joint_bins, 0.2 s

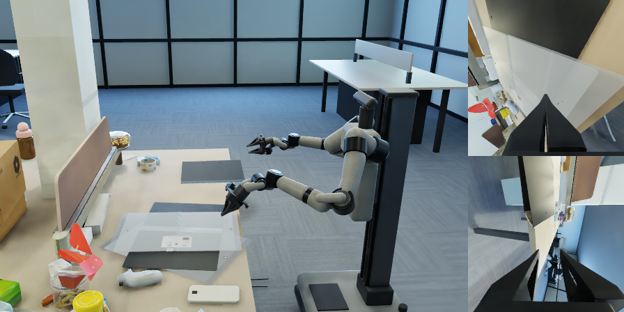R joints 43 61 58 -119 -17 -19 -20, 480 -459 72, 96 9 -25, 25 3 97, 36. L joints -26 36 -31 -114 -59 51 -65, 645 207 35, 66 14 -74, -73 -15 -67, 0. Torso joints 440. Base. Camera 693 1730 834, -6 -94 -34, -100 6 0

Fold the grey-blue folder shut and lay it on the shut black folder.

128 128 128 128 128 128 128 101 128 128 128 128 128 128 127 1 128 128 128 128
